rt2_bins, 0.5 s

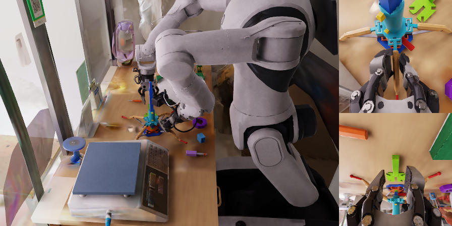R 430 -180 35, -4 22 -97, -98 -20 -1, 39. L 339 28 57, 59 -36 -72, -54 -84 -1, 12. Camera 245 1013 825, 6 -81 -58, -100 -7 0

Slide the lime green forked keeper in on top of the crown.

0 128 128 128 128 128 128 170 129 131 127 128 129 128 242
